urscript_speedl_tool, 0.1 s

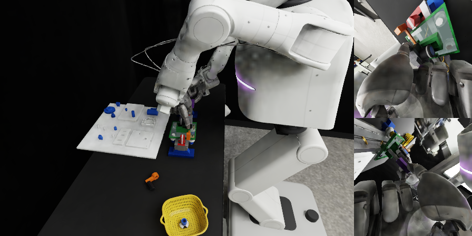R 74 557 856, -6 42 -91, 99 10 -1, 13, tips -41 -84 194, -41 -104 195, -24 -78 97, -5 -82 91, 16 -87 80. L 44 601 741, 12 97 -22, 7 21 98, 58, tips -52 63 200, -52 136 200, -25 77 99, -5 79 94, 14 83 85. Camera 733, 0 61 79, 100 0 0

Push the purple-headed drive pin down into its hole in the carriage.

speedl(in_tool([0.000, 0.000, 0.000, 0.00, 0.00, 0.00]), a=5) # right
rq_move(255) # right
set_thumb([0.000, 0.000, 0.000]) # right
set_index([0.000, 0.000, 0.000]) # right
set_middle([0.000, 0.000, 0.000]) # right
set_ring([0.000, 0.000, 0.000]) # right
set_little([0.000, 0.000, 0.000]) # right
speedl(in_tool([0.015, 0.000, -0.002, 0.00, 0.00, 0.00]), a=5) # left
rq_move(112) # left
set_thumb([0.000, 0.000, 0.000]) # left
set_index([0.000, 0.000, 0.000]) # left
set_middle([0.000, 0.000, 0.000]) # left
set_ring([0.000, 0.000, 0.000]) # left
set_little([0.000, 0.000, 0.000]) # left
